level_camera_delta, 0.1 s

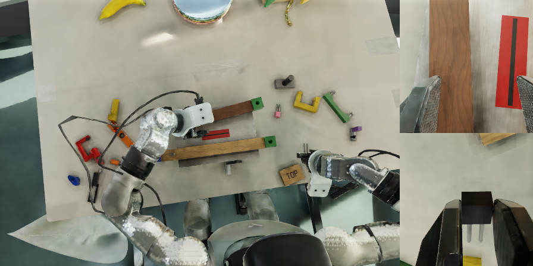R 306 771 54, 2 98 19, -100 1 4, 17. L 12 721 140, 62 78 14, 23 -1 -97, 45. Camera 833, 0 99 16, 100 0 0

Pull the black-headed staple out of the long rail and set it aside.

R510509518500506499483 L497499523501496499501
